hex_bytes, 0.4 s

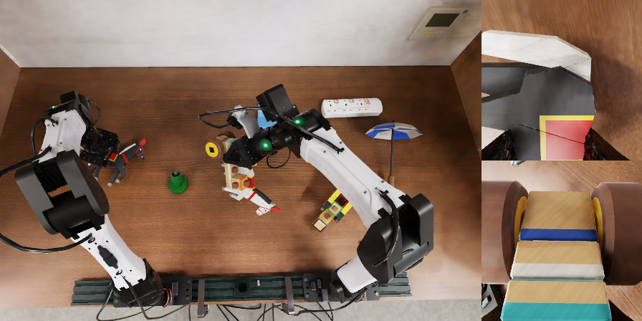R -14 663 295, -71 70 -1, 53 55 64, 31. L -384 806 350, -1 100 1, 33 -1 94, 42. Camera 860, 1 92 39, 100 -1 0

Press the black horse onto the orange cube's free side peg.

800800800800800800FFF4B77C154E62087EA7CFFF
